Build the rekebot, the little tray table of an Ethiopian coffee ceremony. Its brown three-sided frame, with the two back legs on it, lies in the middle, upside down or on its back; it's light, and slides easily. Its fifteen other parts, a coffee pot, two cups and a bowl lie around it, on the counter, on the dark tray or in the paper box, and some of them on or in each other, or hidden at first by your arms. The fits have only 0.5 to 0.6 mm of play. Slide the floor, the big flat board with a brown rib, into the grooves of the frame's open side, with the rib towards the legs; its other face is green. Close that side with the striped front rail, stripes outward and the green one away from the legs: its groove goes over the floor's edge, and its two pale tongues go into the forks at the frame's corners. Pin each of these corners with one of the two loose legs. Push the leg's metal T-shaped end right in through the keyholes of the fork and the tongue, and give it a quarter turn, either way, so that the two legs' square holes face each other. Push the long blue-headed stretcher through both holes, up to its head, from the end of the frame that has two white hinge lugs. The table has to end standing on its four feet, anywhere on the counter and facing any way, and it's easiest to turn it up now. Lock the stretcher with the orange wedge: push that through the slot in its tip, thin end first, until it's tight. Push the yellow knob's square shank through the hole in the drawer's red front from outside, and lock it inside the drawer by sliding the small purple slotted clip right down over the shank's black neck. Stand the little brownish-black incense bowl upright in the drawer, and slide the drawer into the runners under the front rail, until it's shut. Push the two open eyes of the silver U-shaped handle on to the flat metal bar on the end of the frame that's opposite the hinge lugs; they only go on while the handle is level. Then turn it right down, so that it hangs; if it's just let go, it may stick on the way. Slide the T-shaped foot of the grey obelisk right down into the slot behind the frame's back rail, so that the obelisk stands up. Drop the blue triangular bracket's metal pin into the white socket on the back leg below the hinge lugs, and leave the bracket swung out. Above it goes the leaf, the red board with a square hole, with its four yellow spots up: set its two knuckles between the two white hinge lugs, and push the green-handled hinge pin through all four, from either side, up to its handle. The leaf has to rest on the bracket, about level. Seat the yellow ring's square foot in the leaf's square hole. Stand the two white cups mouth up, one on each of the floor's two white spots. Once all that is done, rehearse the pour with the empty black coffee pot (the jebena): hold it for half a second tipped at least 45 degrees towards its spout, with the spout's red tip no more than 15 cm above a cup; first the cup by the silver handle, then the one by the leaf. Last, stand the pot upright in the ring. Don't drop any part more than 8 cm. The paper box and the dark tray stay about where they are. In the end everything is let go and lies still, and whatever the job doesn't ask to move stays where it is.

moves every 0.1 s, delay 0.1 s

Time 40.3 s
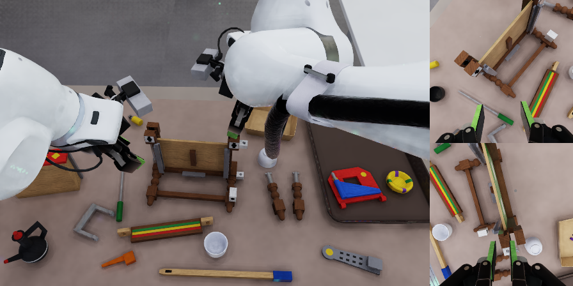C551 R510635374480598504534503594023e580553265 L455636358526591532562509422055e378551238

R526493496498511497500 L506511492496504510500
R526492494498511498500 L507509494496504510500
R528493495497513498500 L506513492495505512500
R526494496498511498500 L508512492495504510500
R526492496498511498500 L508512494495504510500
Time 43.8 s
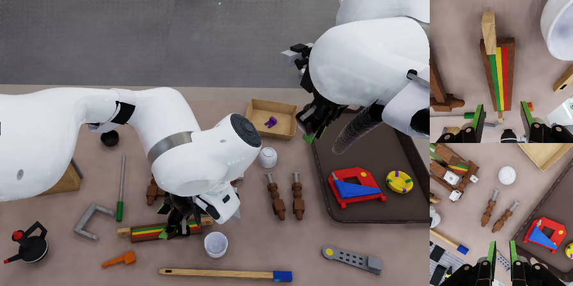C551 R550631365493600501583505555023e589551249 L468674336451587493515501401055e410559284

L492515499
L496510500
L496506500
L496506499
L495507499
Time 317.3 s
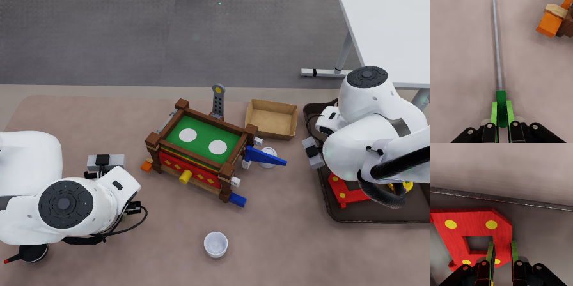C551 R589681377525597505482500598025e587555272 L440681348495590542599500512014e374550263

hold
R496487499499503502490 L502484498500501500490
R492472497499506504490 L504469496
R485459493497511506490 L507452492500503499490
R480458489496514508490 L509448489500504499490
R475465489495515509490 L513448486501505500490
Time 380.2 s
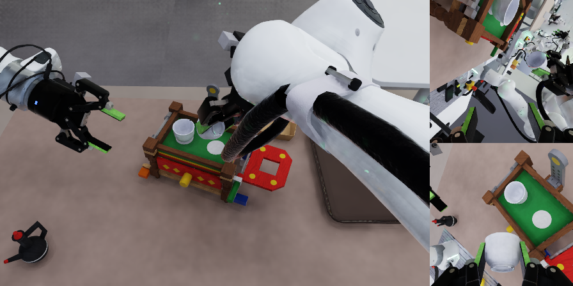C551 R496622364445582515578544544051e568555240 L451623360588533467545421542074e383551274

R463497489510495502490 L491502505489501494500
R478500493506498500490 L494504505493500497500
R482500496505498501490 L496501503493501497500
R475499496507496501490 L495499502491501495500
R462499491509495501490 L491502505489501493500
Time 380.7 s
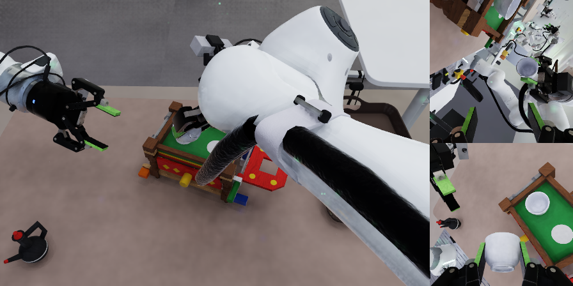C551 R482620361442578522574540555051e567555237 L448622361590520462539425553074e384553281

R477500494505498501490 L494504504493501496500
R481501499504498501490 L497500502493501497500
R478502499505497501490 L498499502492501497500
R472502495506497501490 L496503503491501495500
R480502496505499500490 L497504503493501496500
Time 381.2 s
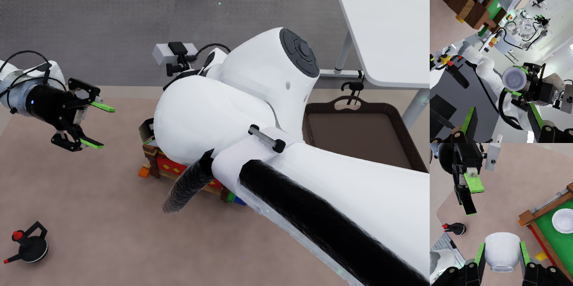C551 R468620358439575527570534563051e567555240 L445621363591506459533430564074e385556289

R490501500 L499501501496501499500
R491502501501499500490e503498512 L503500499497501500500
R491503501e503498513 L505501498496501499500
R489503500502499500490 L506503497496501498500
R491503500 L505504498497500499500
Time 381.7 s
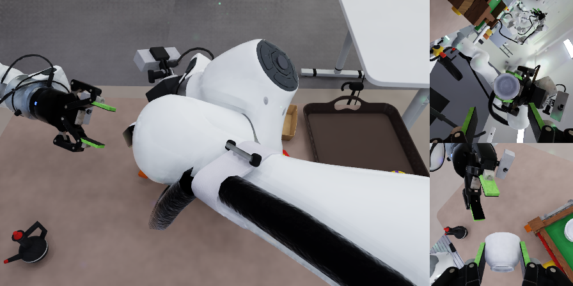C551 R461621357438573529568532566051e567554243 L446621362590498457531434568074e385558293

R492502500 L504502498497500499500
R492503501501499500490 L504502498497500499500
R493502502 L504502498497501499500
R493503500 L504503499497501500500
R496501500 L502503500
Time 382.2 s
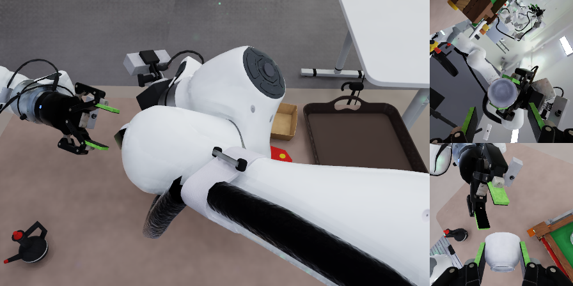C551 R458622357438573530568531567051e567554246 L448621362590494456530436570074e385559294

L501503500
L500503500
L500503500
L500503500
L500503500
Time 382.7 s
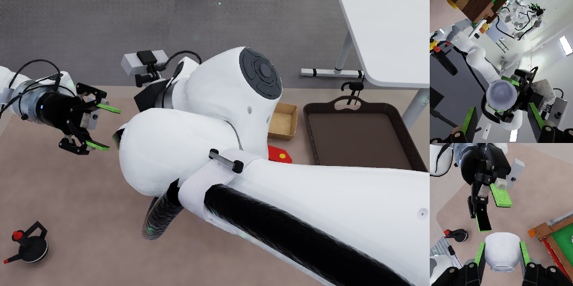C551 R457622357438573530568530567051e567554247 L448621362590494456530436571074e386559295

L500503500
hold
hold
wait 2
L507499497499499500500
L514498495
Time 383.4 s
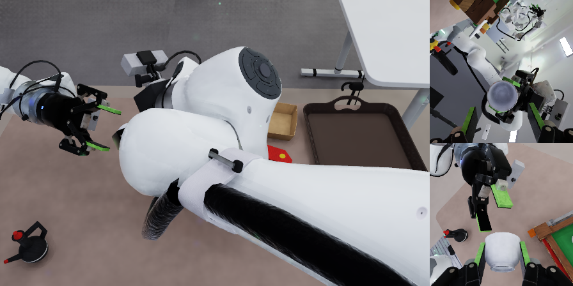C551 R457622357438573530568530567051e567554247 L449621361590494456530437571074e386559295

L513498496
L510498497499499500500
L507498497
L510498496499498500500
L510498497
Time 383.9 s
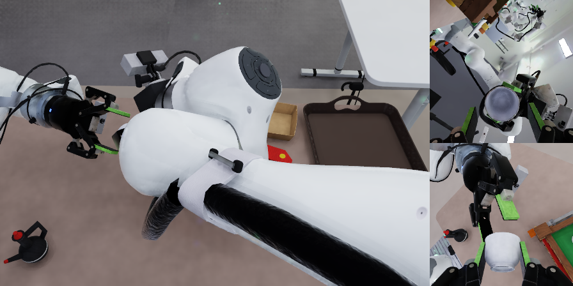C551 R457622357438573530568530567051e567554247 L454621359590494457530438572074e387558292

L505499498
L504499498
L505499498
L508498497
L507498498
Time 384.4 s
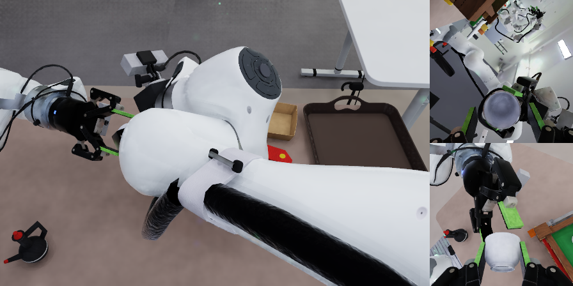C551 R457622357438573530568530567051e567554247 L457621358590494458530438573074e387557291

L503499499499500500460
L501500500499500500460
L500500500500500499460
L500499500500500499460
L500499500500500499460
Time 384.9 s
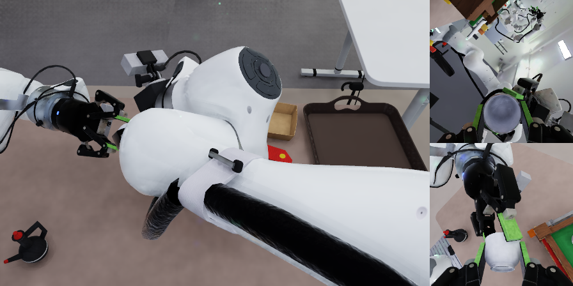C551 R457622357438573530568530567051e567554247 L458621357590494458530439573053e387557290

L500498500500500499460
L500499500500499499460
R500500500501500500516
R500500499501500500516
R500500499500500500516
